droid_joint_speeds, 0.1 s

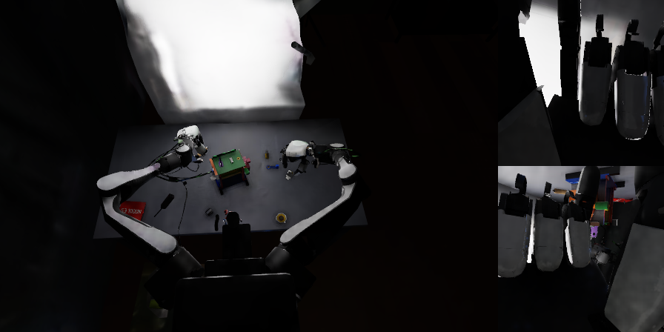R joints -52 -63 103 -58 67 9, 426 -259 73, -54 46 -70, -64 -77 -1, 39, tips 38 107 72, 42 42 78, 24 76 9, 40 74 -4, 55 73 -17. L joints 18 -67 67 75 44 -48, 529 140 119, 18 -72 -67, 96 28 -5, 35, tips 32 -101 73, 32 -40 76, 19 -71 12, 33 -72 -1, 47 -71 -13. Camera -169 -33 1194, 48 -3 -88, -4 -100 1

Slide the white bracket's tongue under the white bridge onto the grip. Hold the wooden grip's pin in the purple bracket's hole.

[0.00, 0.00, 0.00, 0.00, 0.00, 0.00, 0.53, 0.000, 0.000, 0.000, 0.000, 0.000, 0.000, 0.000, 0.000, 0.000, 0.000, 0.000, 0.000, 0.000, 0.000, 0.000, 0.11, -0.40, 0.27, 0.01, 0.78, -0.34, 0.57, 0.000, 0.000, 0.000, 0.000, 0.000, 0.000, 0.000, 0.000, 0.000, 0.000, 0.000, 0.000, 0.000, 0.000, 0.000]
